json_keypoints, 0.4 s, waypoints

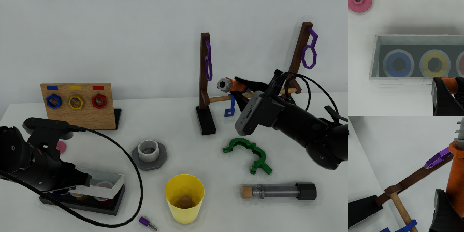R 500 -94 165, 81 58 -1, 35 -47 81, 22. L 319 255 93, 36 -8 -93, -20 -98 0, 16. Camera 10 33 579, 70 2 -71, -1 -100 -4
{"right": {"points": [402.7, -164.1, 166.3, 493.0, -84.5, 147.8, 507.6, -104.2, 181.6]}, "left": {"points": [276.0, 264.3, 204.8, 315.9, 237.5, 93.4, 323.1, 272.4, 93.3]}}

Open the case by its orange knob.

{"right": {"points": [402.6, -164.0, 166.3, 496.8, -89.7, 156.6, 503.8, -99.1, 172.8]}, "left": {"points": [326.1, 254.9, 226.7, 356.6, 237.9, 111.5, 360.5, 257.5, 111.3]}}
